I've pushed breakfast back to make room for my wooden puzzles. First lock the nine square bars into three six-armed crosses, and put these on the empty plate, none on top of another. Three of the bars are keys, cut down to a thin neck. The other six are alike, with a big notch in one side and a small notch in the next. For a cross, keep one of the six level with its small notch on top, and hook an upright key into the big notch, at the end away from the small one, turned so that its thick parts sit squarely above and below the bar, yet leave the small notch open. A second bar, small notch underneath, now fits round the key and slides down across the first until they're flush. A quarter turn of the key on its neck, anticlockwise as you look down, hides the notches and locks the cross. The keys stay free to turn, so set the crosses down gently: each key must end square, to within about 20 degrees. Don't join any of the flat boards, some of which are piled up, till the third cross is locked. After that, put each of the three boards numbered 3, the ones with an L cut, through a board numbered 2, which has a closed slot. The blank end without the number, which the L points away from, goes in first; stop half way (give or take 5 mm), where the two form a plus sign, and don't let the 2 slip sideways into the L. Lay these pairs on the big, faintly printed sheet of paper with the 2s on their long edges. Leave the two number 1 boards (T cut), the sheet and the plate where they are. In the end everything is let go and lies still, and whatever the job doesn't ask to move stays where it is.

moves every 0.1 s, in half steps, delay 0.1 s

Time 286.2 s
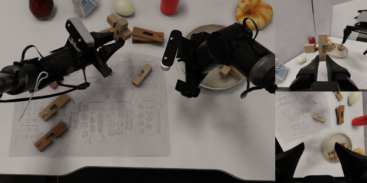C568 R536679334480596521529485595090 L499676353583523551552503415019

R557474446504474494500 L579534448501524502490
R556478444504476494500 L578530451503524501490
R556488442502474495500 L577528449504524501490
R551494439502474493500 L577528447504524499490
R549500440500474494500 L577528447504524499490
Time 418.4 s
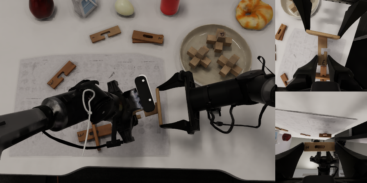C568 R520695317417556496510507401091 L503695312532593517528508404027

R493494498499468498490 L496502495
R494496494499470498490 L496502495
R490496491500482500490 L496502495
R490498489501490502490 L496502495
R492496490501494502490 L497502497
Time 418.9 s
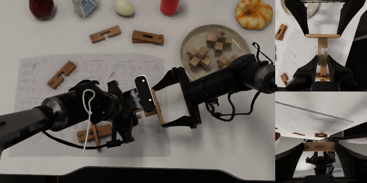C568 R518695317420557483525506403091 L503695312532593517528508404027

R495496493 L496502499
R497496497 L496502499
R499496496 L496502499
R499496496 L496502499
L496502499
R499496498 L498502501
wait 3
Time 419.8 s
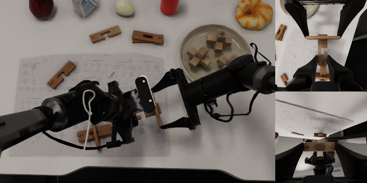C568 R518695316420557482526506404091 L503695311532593517527508404027

hold
R490500497499500503490
R482502496500500506490
R474502492
R470502494
R475502494
R477502495
R480502497
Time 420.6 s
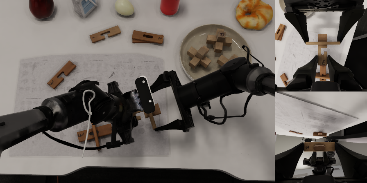C568 R514695314418555481527507404091 L503695311532593516527508404027

R480502497
R484502497
R486502497
R486500497
R488500496
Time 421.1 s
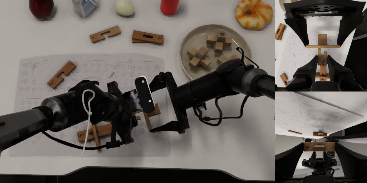C568 R511695314419555482526507404091 L502695311531594516527507404027

R490500495
R492500496
R495500498
R495500498
R497500497
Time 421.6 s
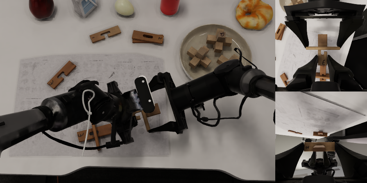C568 R510695314418555482526507404091 L502695311531593516527508404027

R497500497
hold
hold
hold
hold
R501500497498500501514
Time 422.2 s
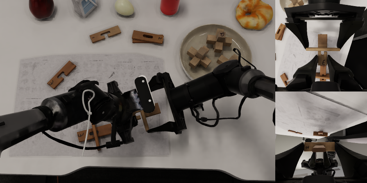C568 R510695314418555482526507404091 L503695311532593517527508404027

R501500497500500500510
R502500499500500500507
hold
R501500504
hold
R506498504
R511496507
R534480511
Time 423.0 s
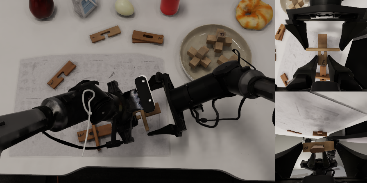C568 R509695313418555482526506404099 L503695311532593517527508404027

R556464514
R563460516
R559458511515496499493
R553456506530494500493
R544464503536490500488 L499522520492502503490
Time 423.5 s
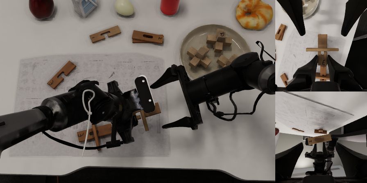C568 R520687316418555485526512404093 L503695311532593517527508404027

R534474505538486499491 L498542541485502505490
R525482506535486498495 L495552551481504507490
R525484510537484497491 L495558534485502505490
R526486514544482497491 L497562516491502503490
R526488518547480496487 L499552503
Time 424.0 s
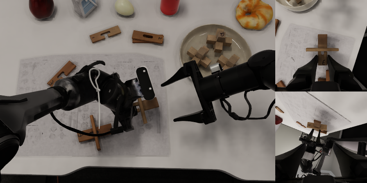C568 R525682317418557490535535413076 L502706318528596507525499403027

R524490521547478496491 L501538504
R522494526547476494488 L499524503
R522494531549476493491 L497518499
R519494536550476493489 L495512498
R518494538550476493492 L494508496
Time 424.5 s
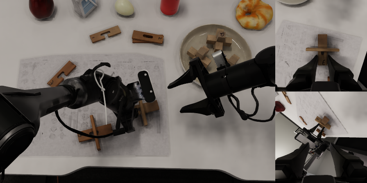C568 R528681319420560493548555431058 L503710319529596507525500403027

R515494543550476493494 L494506496
R516496545550474493500 L494506494
R514498546550474491500 L494506494
R514502546548474491500 L494504496
R513506548547474490500
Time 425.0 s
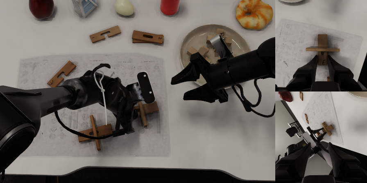C568 R530679325423563497560571464050 L502711319528596507526499403027

R511508549547474490500
R510508552547472490500
R508508552545472490500
R506508553545470490500
R504510554545470490500
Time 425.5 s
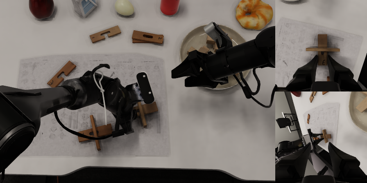C568 R530680333425567500567575498050 L502711319528596507526499403027

R502510554547470490500
R502510554547470490500
R501512557545470490500
R499512558545470490500
R497514558545468490500
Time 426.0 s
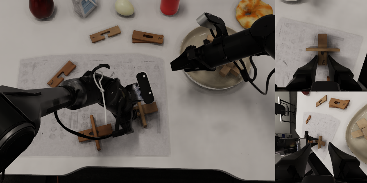C568 R530683342428569503566568532050 L502712319528596507526499403027

R496514561545468488500
R495516563545468488500
R493518564545470488500
R491520565545470490500
R489522565545468490500
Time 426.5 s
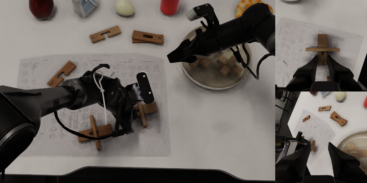C568 R528686352430572505558552562050 L502712319528596507526499403027

R488524568545468488500
R486524569545468488500
R485528571545470488500
R483530572545470488500
R481534571545470488500
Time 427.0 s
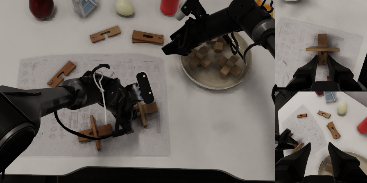C568 R525693363433573508543531585050 L502712319528596507526499403027

R481532566541474490500
R486526556533480492500
R487522547528484494500
R490516542524488496500
R490514538522490496500
